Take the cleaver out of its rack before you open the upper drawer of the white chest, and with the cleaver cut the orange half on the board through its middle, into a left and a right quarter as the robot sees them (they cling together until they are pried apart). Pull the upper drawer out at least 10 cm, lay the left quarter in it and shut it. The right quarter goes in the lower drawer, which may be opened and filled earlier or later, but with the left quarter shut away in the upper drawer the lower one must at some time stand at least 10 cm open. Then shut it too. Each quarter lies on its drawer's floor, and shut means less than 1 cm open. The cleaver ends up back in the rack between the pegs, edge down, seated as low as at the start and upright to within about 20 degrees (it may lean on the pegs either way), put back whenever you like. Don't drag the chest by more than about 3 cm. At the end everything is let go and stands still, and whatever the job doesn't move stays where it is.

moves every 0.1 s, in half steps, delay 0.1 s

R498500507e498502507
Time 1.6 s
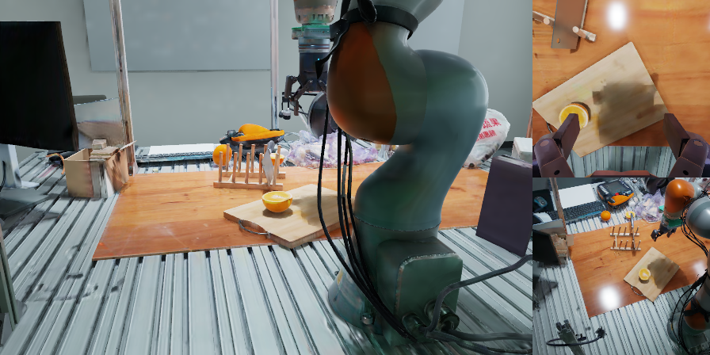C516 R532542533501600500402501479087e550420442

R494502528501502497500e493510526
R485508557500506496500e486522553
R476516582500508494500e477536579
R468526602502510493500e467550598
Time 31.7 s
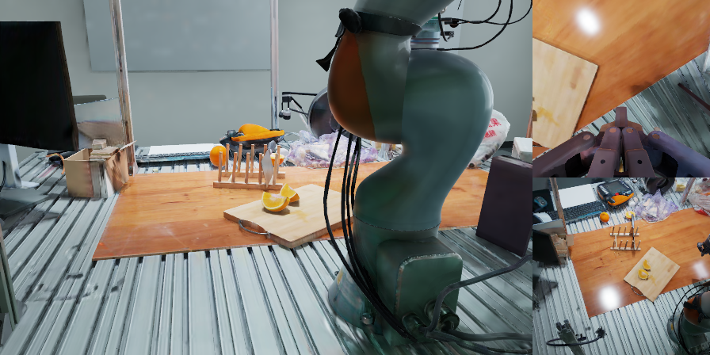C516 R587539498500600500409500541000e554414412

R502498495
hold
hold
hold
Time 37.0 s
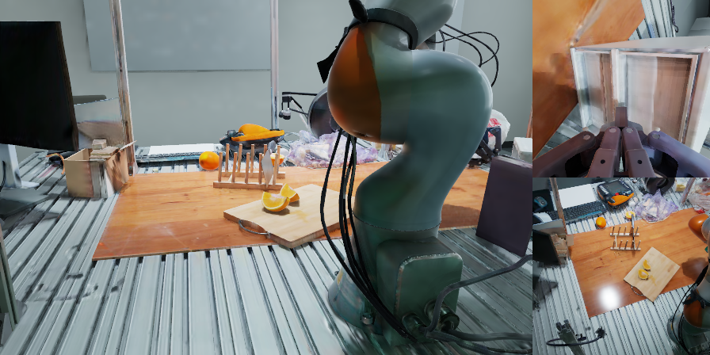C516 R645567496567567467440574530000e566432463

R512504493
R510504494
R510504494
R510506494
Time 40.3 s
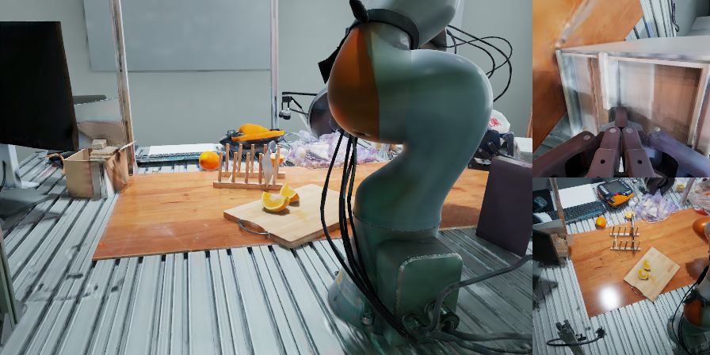C516 R651570494566567466440574530000e569433464

R498506501
R500500500
hold
hold
hold
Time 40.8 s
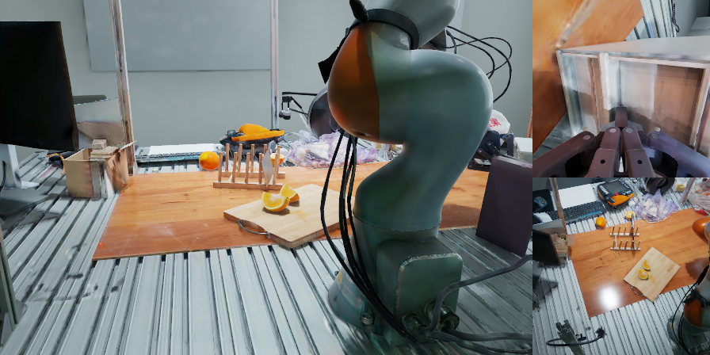C516 R651570494567567466441575530000e569433464

R500504500
R500506500
R491506504
R482506509
R471506513
R468506517
R466506517
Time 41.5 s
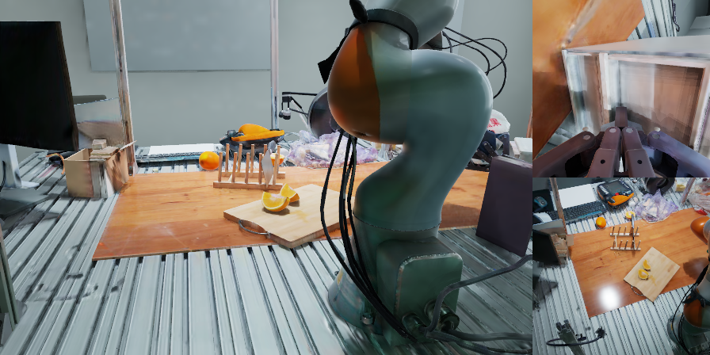C516 R648570495567566466441575530000e568434465

R466506517
R467506519
R467506519
R469506518
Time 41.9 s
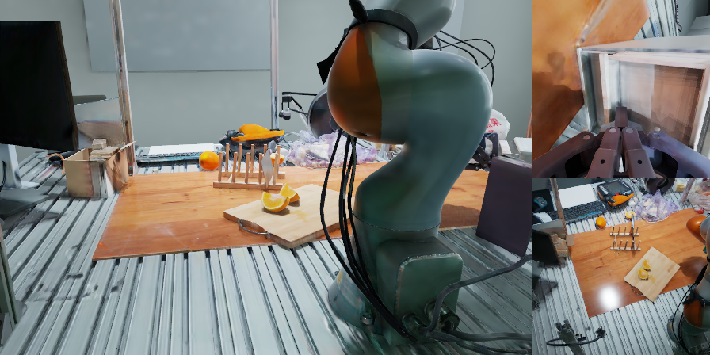C516 R642570498567566466441575530000e566434466

R469508518
R466508517
R464508518
R465506520
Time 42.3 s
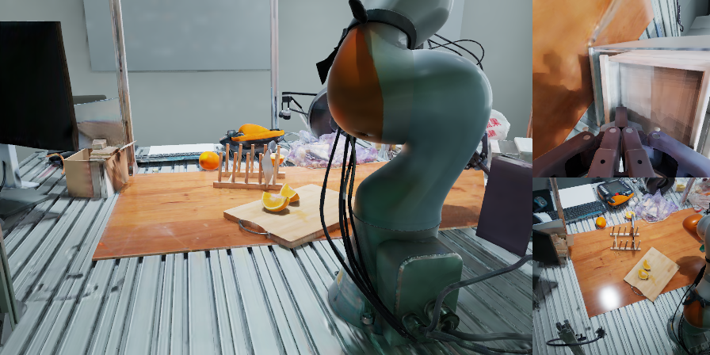C516 R637571500567566466441575530000e564435468

R467506519
R467506519
R468508517
R468508517
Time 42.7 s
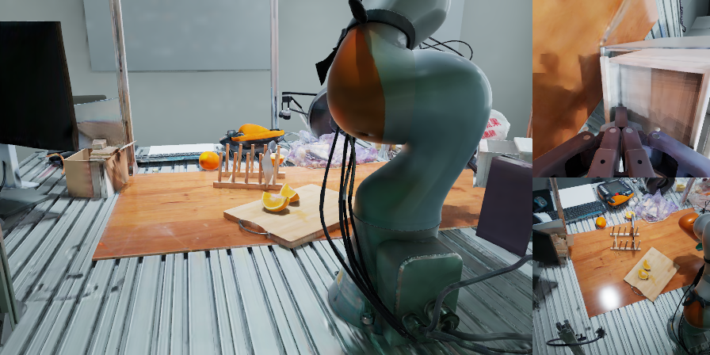C516 R633571503567566466441575530000e563435469

R466506517
R466506517
R466506517
R466506517
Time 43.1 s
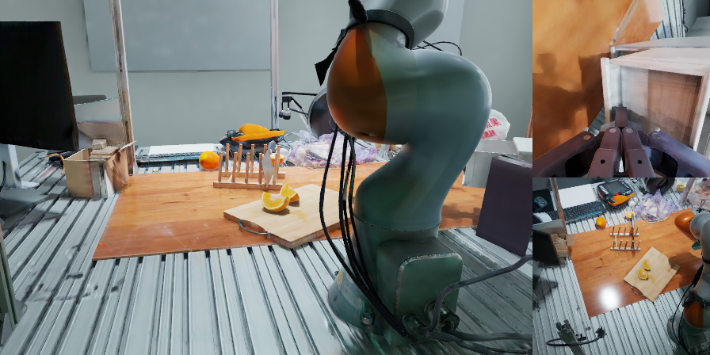C516 R627571505567566466441575530000e561436470

R466504517
R470504516
R476488511
R484474508
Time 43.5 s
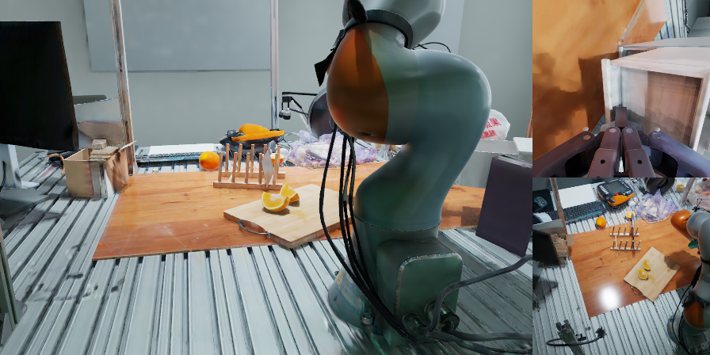C516 R622571508567566466441575530000e559436471

R477436513502500499540
R469404518502500499540
R454390530503498501540
R448390533504500500540
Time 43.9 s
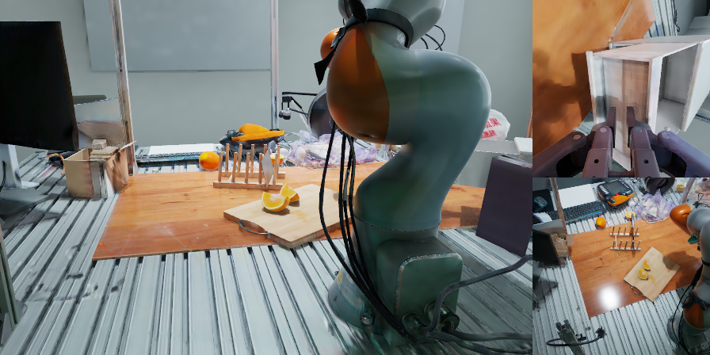C516 R617554510567566465441575529026e557432465

R464434524504500500540
R484478515503498501540
R496500501500498500529
R496500500500500500517
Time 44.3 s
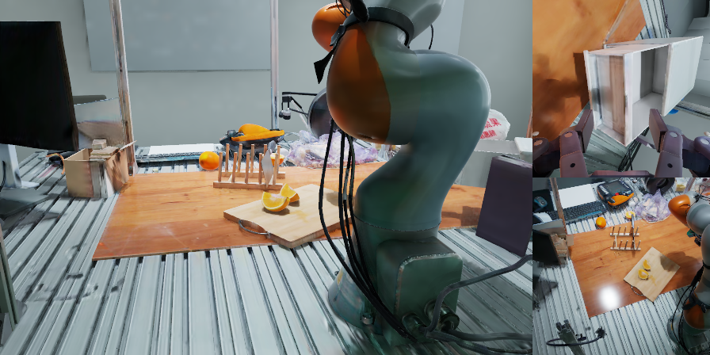C516 R613546513567567466441575530074e556429461

R496500500500500500505
hold
hold
hold
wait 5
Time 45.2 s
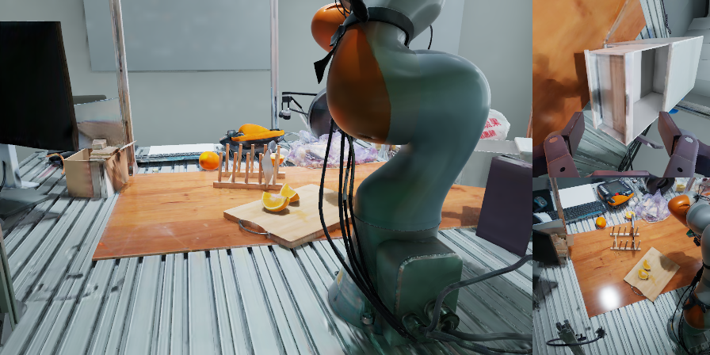C516 R612546513567566466441575530079e555429461

hold
R494504502499498503500e499498498
R475516503497490510500e493496494
R447532507494482517500e485492489
R421542507490474525500e477490485
R398554509489466532500e473488480
